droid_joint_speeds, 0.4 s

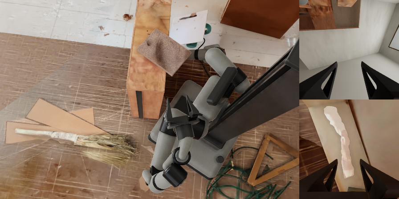R joints -6 38 -30 -87 -28 -6 -54, 409 -132 110, 7 50 -86, 98 14 16, 61. L joints -5 73 113 -119 28 -74 -54, 106 176 912, 69 -72 7, 72 69 2, 64. Camera 42 448 1743, 17 -25 -95, -83 -55 0

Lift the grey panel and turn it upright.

[0.25, 0.04, 0.32, -0.04, 0.57, -0.38, -0.08, 0.31, 0.00, 0.00, 0.00, 0.00, 0.00, 0.00, 0.00, 0.28]
